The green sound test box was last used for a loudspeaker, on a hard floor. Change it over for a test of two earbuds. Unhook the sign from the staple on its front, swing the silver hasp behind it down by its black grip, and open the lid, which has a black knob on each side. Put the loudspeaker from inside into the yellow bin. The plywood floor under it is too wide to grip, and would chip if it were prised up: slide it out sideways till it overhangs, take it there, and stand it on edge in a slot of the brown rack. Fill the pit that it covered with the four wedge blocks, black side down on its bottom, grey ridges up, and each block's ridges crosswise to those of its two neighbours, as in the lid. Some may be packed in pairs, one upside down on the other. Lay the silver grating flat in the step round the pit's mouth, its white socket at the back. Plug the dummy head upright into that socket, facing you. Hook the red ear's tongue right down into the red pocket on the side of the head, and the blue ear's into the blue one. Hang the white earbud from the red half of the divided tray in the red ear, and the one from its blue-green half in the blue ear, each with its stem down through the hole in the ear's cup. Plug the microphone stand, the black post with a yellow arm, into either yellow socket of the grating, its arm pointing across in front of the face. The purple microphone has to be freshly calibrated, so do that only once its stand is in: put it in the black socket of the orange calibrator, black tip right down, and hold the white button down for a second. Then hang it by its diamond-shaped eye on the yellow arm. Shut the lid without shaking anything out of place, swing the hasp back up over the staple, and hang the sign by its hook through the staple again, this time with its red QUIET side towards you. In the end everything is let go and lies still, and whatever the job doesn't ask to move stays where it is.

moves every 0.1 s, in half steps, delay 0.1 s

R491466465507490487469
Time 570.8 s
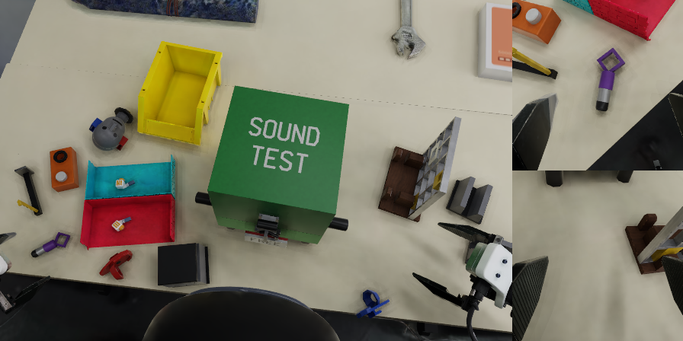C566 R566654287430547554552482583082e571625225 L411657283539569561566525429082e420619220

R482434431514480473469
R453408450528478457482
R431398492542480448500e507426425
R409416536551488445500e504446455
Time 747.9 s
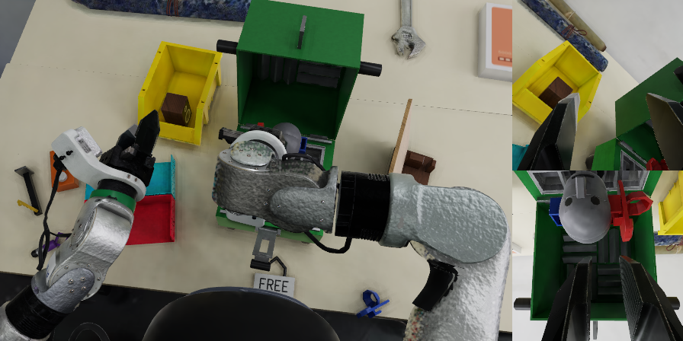C566 R505619318518575564404500527016e543580274 L460619325513517598570429503048e424625246

R585514422438534497500
R594534423438540497500
R598548429448546503500
R600560433456548506500
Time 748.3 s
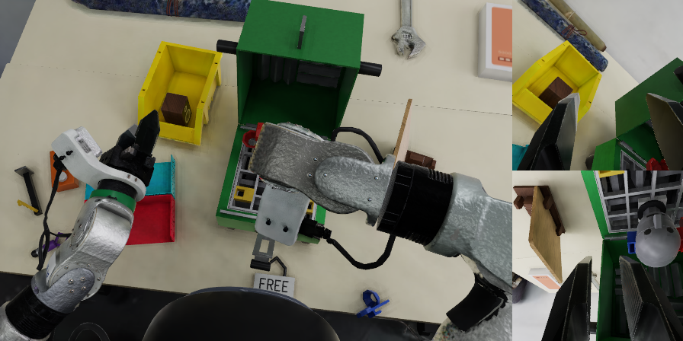C566 R521620305529590532412512546016e550573268 L460619325513517598570429503048e424625246

R588578432463548513500
R574588429468548519500e555516463
R547594420473546533500e554518457
R530598411471544541500
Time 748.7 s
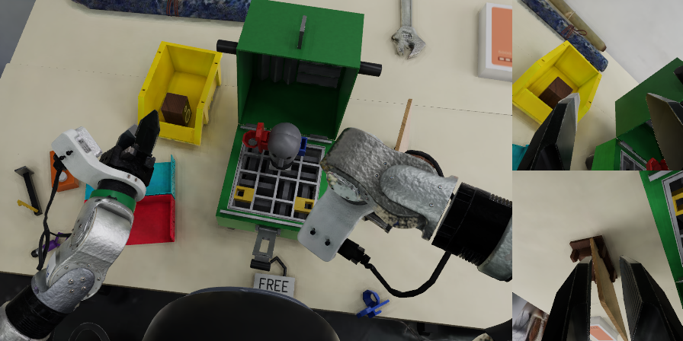C566 R536630295526596507426516565016e560575263 L460619325513517598570429503048e424625246

R519594398472542547500
R515586392474538548500
R514578388478534546500
R512574385480532544500
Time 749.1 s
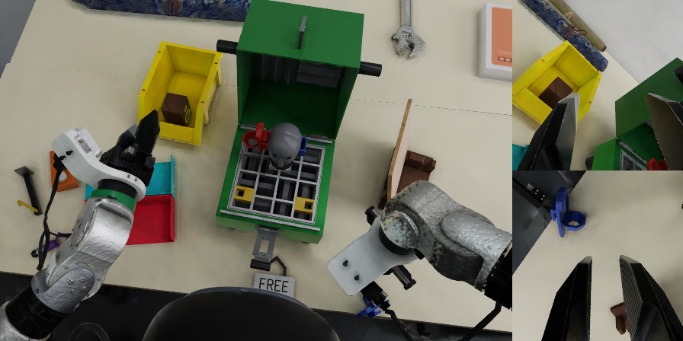C566 R543648277495599488446508584016e571581249 L460619325513517598570429503048e424625246

R503546421486518527500
R494520460491504513500
R493508487494496505500
R495506488
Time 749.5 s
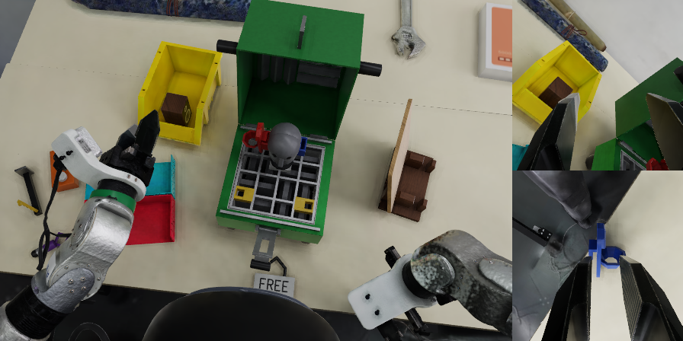C566 R544655266479596484455505589016e575583240 L460619325513517598570429503048e424625246

R497506488
R499506488
R499504490
R499502494
